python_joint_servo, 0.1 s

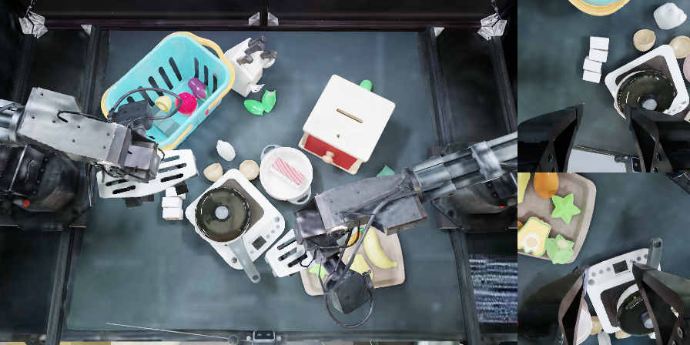R joints 16 10 4 10 67 -106, -158 -60 147, -20 8 -98, -48 86 17, 41. L joints -9 -12 25 0 75 -114, -50 179 177, 0 -2 -100, 25 -97 2, 44. Camera -187 16 799, 27 -1 -96, 0 -100 1
right.servo_j([0.288, 0.180, 0.062, 0.175, 1.173, -1.845])
right.gripper.move(0.041)
left.servo_j([-0.149, -0.208, 0.441, 0.003, 1.314, -1.990])
left.gripper.move(0.044)

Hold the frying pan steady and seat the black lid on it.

right.servo_j([0.284, 0.157, 0.086, 0.176, 1.169, -1.844])
right.gripper.move(0.042)
left.servo_j([-0.131, -0.238, 0.466, 0.003, 1.334, -1.974])
